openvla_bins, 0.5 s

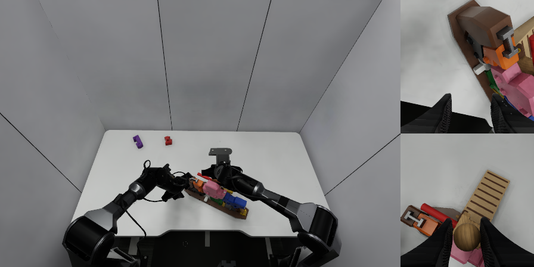R 74 145 833, -5 7 100, 100 -4 5, 23. L -62 241 860, 41 45 79, 73 -69 1, 34. Camera 970, 2 -63 -77

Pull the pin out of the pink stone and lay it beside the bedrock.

128 128 128 128 128 128 0 152 98 142 106 116 92 88
